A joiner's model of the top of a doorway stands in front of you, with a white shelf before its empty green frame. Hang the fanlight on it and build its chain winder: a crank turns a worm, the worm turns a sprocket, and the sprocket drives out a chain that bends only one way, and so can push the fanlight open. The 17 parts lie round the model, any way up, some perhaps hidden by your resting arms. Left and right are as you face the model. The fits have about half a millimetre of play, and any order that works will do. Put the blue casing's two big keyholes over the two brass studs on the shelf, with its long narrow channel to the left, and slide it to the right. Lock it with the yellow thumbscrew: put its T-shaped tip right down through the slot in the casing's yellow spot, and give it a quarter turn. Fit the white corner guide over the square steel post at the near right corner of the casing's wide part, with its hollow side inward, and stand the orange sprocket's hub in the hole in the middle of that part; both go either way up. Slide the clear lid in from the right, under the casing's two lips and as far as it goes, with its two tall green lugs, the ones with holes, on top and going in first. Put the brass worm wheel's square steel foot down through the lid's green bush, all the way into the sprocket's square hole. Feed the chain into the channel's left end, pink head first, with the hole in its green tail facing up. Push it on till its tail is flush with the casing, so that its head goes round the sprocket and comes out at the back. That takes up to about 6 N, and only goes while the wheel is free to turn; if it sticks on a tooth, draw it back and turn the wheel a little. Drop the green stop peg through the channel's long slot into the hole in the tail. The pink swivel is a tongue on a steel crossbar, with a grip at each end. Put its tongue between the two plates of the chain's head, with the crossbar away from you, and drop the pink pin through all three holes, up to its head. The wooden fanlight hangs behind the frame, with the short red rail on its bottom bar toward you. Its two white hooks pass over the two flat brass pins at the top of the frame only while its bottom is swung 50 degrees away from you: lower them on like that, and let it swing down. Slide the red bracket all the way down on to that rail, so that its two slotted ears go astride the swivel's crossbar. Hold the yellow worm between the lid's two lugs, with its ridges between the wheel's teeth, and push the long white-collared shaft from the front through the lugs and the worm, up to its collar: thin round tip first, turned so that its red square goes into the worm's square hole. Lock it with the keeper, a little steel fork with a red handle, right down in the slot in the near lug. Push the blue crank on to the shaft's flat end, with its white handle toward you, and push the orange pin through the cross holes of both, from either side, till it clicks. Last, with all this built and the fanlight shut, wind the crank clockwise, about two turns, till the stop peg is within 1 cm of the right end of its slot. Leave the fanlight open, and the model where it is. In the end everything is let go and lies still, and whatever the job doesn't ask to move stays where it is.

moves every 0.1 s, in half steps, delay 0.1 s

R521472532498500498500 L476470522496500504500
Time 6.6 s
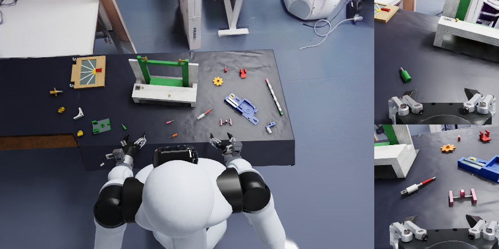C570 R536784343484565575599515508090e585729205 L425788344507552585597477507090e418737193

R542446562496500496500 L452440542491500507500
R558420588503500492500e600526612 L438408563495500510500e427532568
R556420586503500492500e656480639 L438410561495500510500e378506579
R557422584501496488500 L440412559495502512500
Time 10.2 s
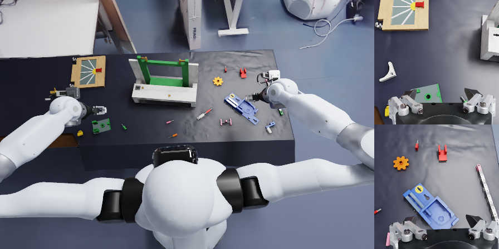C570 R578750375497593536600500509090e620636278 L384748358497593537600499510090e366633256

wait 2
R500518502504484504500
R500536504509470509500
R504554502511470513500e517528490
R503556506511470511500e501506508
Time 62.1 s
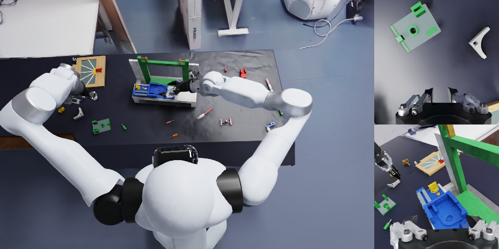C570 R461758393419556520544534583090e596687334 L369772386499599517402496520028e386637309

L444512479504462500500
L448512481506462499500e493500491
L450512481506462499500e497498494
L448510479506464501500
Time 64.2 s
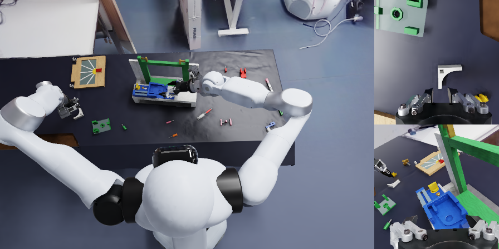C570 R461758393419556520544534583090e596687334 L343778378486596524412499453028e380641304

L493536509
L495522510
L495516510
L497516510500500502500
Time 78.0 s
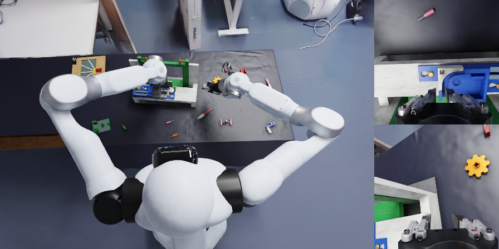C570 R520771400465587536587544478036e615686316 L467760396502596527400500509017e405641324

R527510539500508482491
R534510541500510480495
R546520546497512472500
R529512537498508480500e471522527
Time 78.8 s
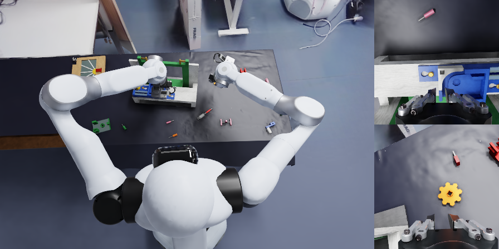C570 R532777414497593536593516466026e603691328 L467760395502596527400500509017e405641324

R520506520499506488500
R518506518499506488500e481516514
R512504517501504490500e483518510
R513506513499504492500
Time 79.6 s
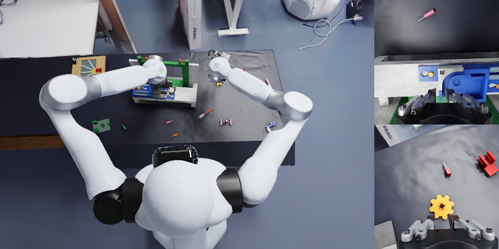C570 R537779419511593535592503462026e597693333 L468760395502596527400500509017e405641324

R503500506
R506500503
R504500502
R504500502
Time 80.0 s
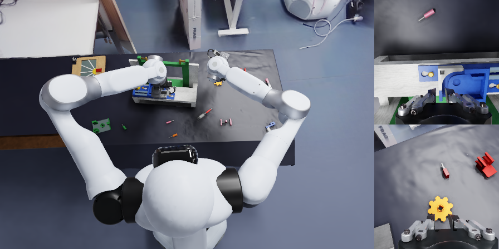C570 R537779420513593534592501460026e595693334 L468760395502596527400500509017e405641324

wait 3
R503516508
R507530513502500498500
R507538509
R502526504
R501518506
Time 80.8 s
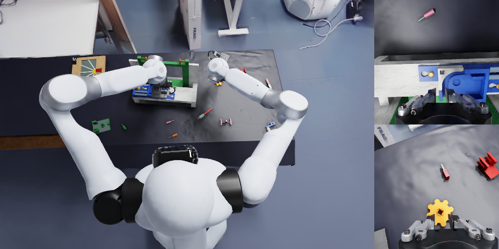C570 R539784422514593535592501460026e594695335 L468760395502596527400500509017e405641324

R501518506
R502520504500500498500
R502518504
R498512502
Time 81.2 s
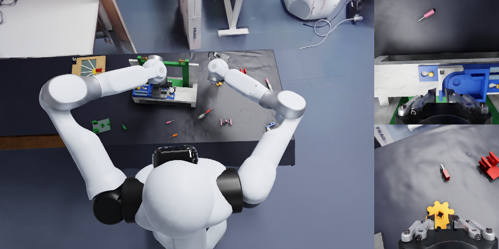C570 R539787424515592535592501460026e593696335 L468760395502596527400500509017e405641324

R502512502
R500514502
R500514502
R500508500
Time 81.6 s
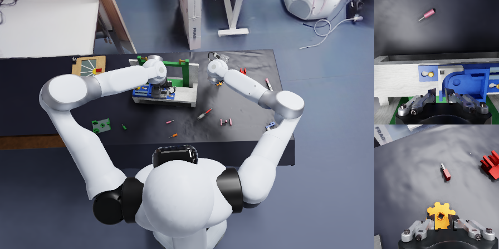C570 R540789424515592535592501460026e592697335 L468760395502596527400500509017e405641324

hold
hold
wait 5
R498500500500500500475
R498500500500500500475
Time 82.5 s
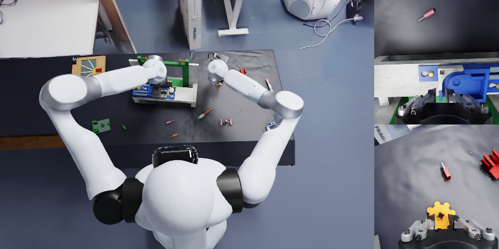C570 R540790424515592535592500460021e592697335 L468760395502596527400500509017e405641324

R500500500500500500485
R500500500500500500485
R500500500500500500485
R500484500
R500468500
R500448502
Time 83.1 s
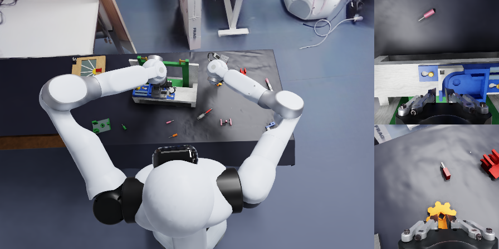C570 R539789424515593535592500460016e592696335 L468760395502596527400500509017e405641324

R500438504
R498458504
R498482504
hold
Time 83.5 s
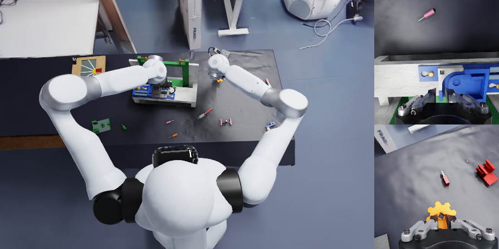C570 R539780424515592535592500460016e594693335 L468760395502596527400500509017e404641324

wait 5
R488484477498496500490 L490496503501504492500
R478468454498492500490 L478492504501510484500
R469460447500488500490 L467490505502510480500
R465462447498488500490 L468492501502510480500
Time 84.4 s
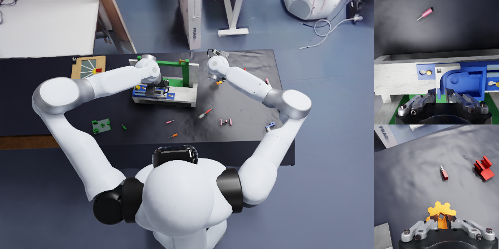C570 R537775417514593535593499464016e596691334 L464758396513595527402509515017e397642320

R461464446498488500490 L464494501502510480500
R461462448500488502490 L464496501500510480500e457504468
R459466448498488502490 L462494502500510480500e465500469
R456468450498488500490 L453490508504510482500
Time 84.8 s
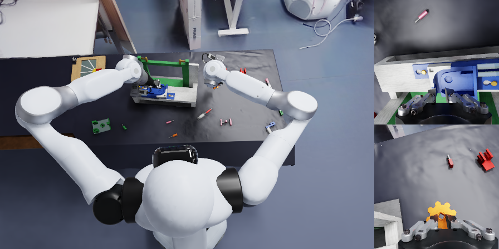C570 R530769405511594533596498472016e598688332 L459756396530592526406524524017e385646313

R454468454500488500490 L451490510504508482500
R448470453500486502490 L455492506502508482500
R444472455498486502490 L457492508504508480500e482502480
R444474457498486500490e480472516 L457490508504508480500e489494485
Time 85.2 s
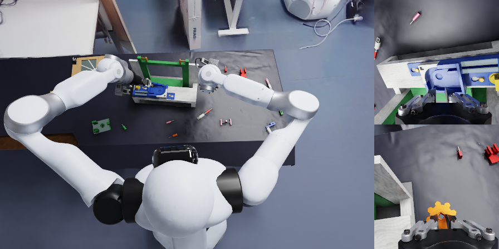C570 R522764397509594533598498479016e598686333 L452753397544586526412535531017e379648307

R439476462500486500490e476470520 L447492509503508484500
R437478466500486500490 L449490511504508480500
R437482464498486500490 L451494510504508480500
R434482470498486500490 L451496510504508482500e500506504
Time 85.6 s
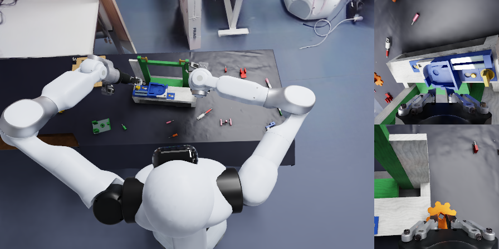C570 R510759389506594532599498489016e593682337 L444750397558578524421547539017e375650304

R430484475500484500490 L453494510506508480500e507502511
R430486477500484502490e458478524 L449496509505508484500
R429490483498484502490e454476524 L451498508503508484500
R428492493500484500490 L455496508504508482500
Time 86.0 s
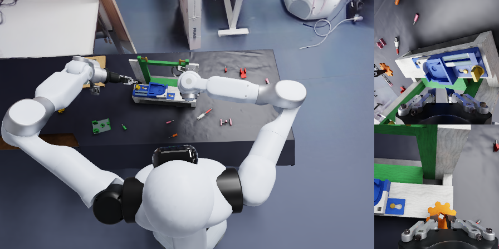C570 R494756383501595532600498502016e584680342 L435747398572566521433558547017e375654306

R430494496500486500490 L455498508506506482500
R429498504500486500490 L459496508506506480500
R427500511500484500490 L463496507506508480500
R428500515500484500490 L465500509506508482500
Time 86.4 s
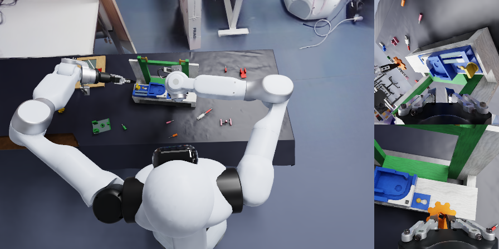C570 R482756382498595531599498512016e574679346 L428745399581555519444564552017e375660308

R433504526500486500490 L479502508505504490500
R435506534500486502490 L489508507
R438508536500486502490 L498500502
R446510539500488500490
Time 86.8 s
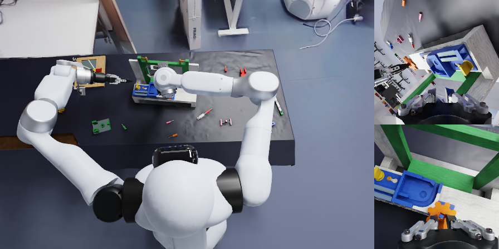C570 R468756387494595531597499524016e563679349 L425745400585550518450566555017e376665310

R456510540500490500490
R466510537500492500490
R475510530500494500490
R480508522500496500490
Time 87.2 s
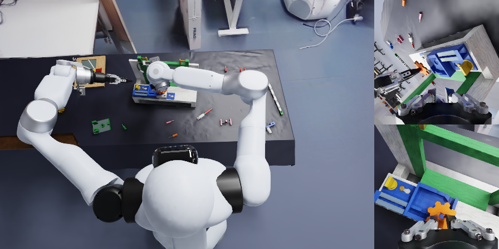C570 R459758394491595530595499531016e556680351 L425745400585549518450566556017e376665310

R489504513
R493510507
R496516504
R496520502498498500490 Le493510493
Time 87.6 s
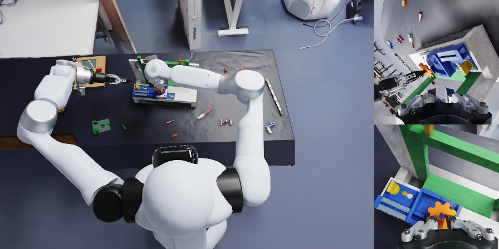C570 R457760396491595530595499533016e553681351 L425745400585549518450566556017e375666310

R496516504 Le493510493
R496516504
R496516504
R496514502
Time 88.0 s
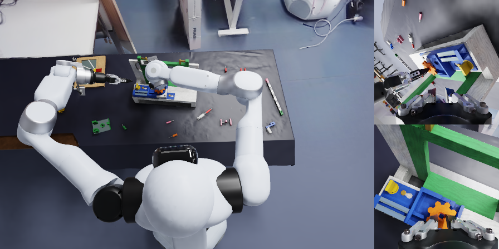C570 R457762397491595529594499533016e552682351 L425745399585549518450566556017e375666310

R498506502
hold
hold
hold
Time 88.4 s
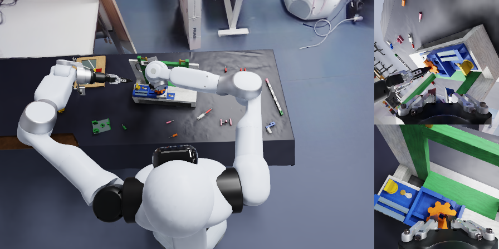C570 R457764397491595529594499533016e552683351 L425745400585549518450566556017e375666310

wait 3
R500500500504498500490
R500500500508498503490
R500506496
R502510496
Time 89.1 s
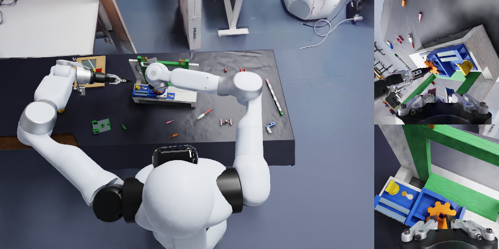C570 R456764397489594532594499534016e553683351 L425745400585549518450566556017e375666310

R502510498
R502508500
R502508502
R502510502
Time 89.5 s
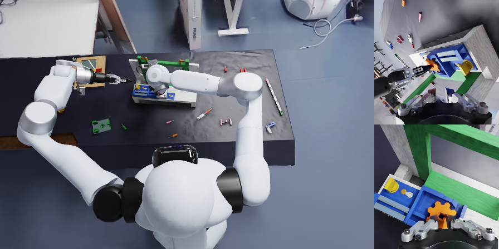C570 R456766397489594532594499534016e553684351 L425745400585549518450566556017e375666310

R502508502
R502506502
R502504504
R502506502
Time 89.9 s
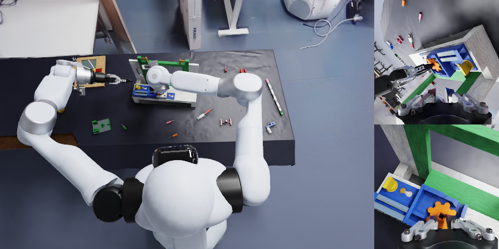C570 R456767397489594532594499534016e553685351 L425745400585549518450566556017e375666310

R502504502
R500506502
R500506500
R500506500
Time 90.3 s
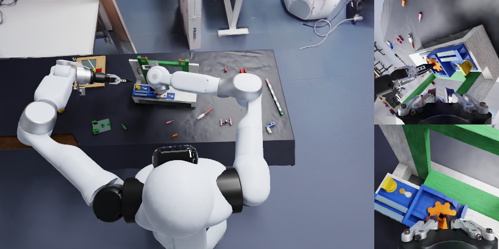C570 R456768397489594532594499534016e553685351 L425745400585549518450566556017e375666309

hold
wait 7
R500502500500500500514 L482516480509506511500
R500502500500500500511 L463530462518512522500
R500502500500500500508 L473518471513508515500
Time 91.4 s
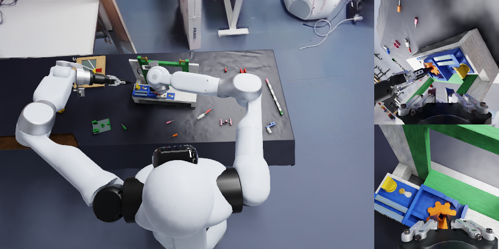C570 R456768397489594532594499534025e553686351 L421749396581555518447558562017e373665307

R500500500 L477516470511508511500
L466526459514514517500
L460526458512512517500
R502494496 L465524461513510515507
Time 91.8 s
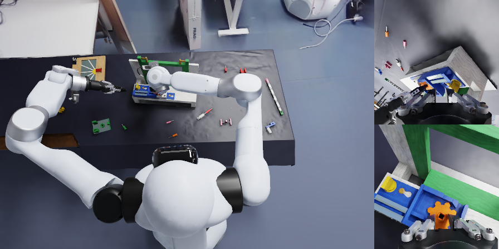C570 R456768397489594532594499534025e553685351 L414754389576563517446546570017e369662301

R503486494 L462528456513512515507
R503480494 L458530452513512515505
R503468494 L458530454513512515505
R505462490 L458530452511514515500
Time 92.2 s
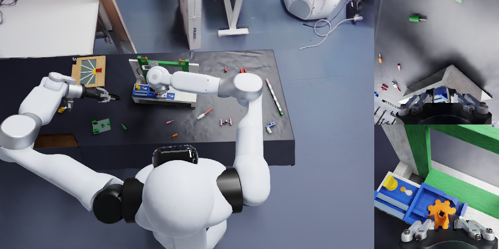C570 R457766396489594532594499534025e554684351 L406760381570569517447534578024e366661295

R505458490 L458532454510514517500
R503472494 L475518472507508511500
R500488500 L477516470507510509500
L465524463511514513500
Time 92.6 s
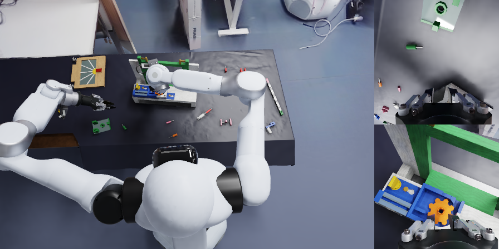C570 R457761394489594532594499534025e555682351 L399765373564575516451524584027e363660289

Re500486500 L456532454511514515500
Re500486500 L458530454508516517500
R502496502 L466526459509516515500
L473520467509512513500
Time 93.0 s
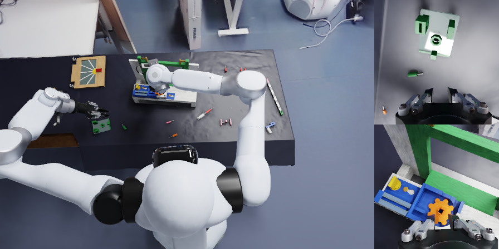C570 R457761394489594532594499534025e555680351 L390772364557581515459512590027e361659283

L480516474505508509500
L486510481505508507500e501490492
L485510485505510509500e501490494
L486510483503510508500
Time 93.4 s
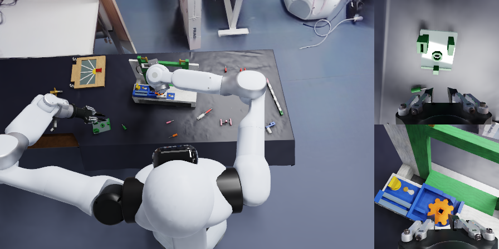C570 R457761394489594532594499534025e555680351 L385776359552584515464505593027e360659279

L491506489504506504500
L493506489502504504500
L493506489502506504500
L493504491504506504500
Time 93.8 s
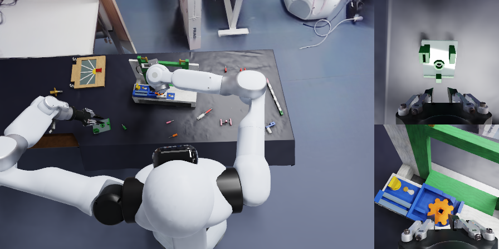C570 R457760394489594532594499534025e555680351 L382778356548586514469501595027e359658277

L493506489504504504500
L497504492
L500500496
hold
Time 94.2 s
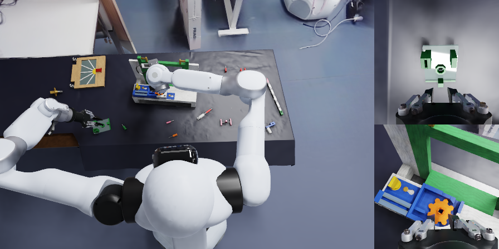C570 R457760394489594532594499534025e555680351 L381779355547587515471499596027e359658276

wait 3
L508516503
L514528505500502500500
L514530503
L510520505
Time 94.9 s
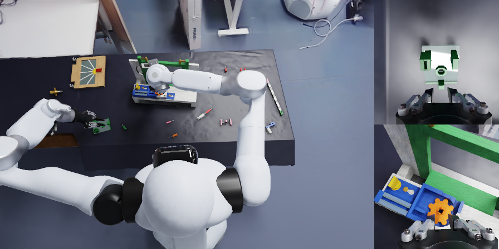C570 R457760394489594532594499534025e555680351 L383782355547587515472499596027e359659279

L508516505
L508514505
L508514505500502498500
L508512505
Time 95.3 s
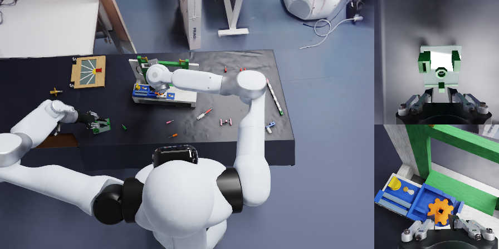C570 R457760394489594532594499534025e555680351 L385786356548587514472499596027e360660282

L506512505
L508512505
L506510505
L504504504
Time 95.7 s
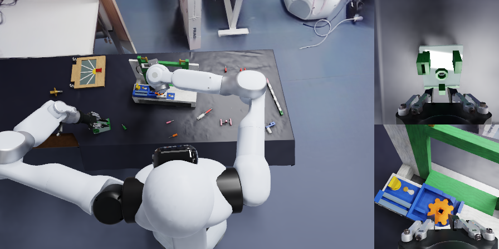C570 R457760394489594532594499534025e555680351 L386788356548587514473500596027e360661283

L500500504
L500498504
L502498504
L502498504
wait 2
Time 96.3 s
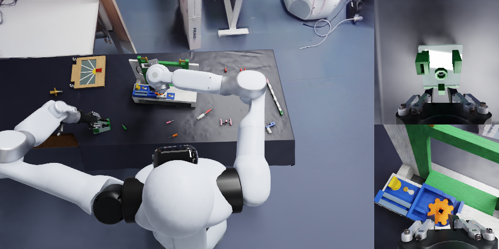C570 R457760394489594532594499534025e555680351 L386788356548587514473499596027e361661284

hold
L500500500500500500473
L500500500500500500473
L500500500500500500484
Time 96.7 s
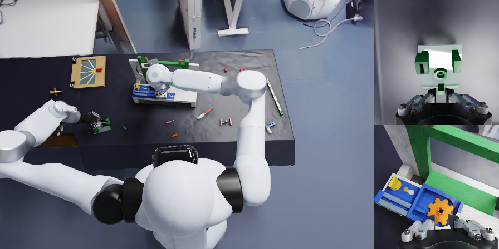C570 R457760394489594532594499534025e555680351 L386788356548587514473499596012e361661284

L500500500500500500489
L500500500500500500489
L500500500500500500489
L500484500
L500468500
L500452502
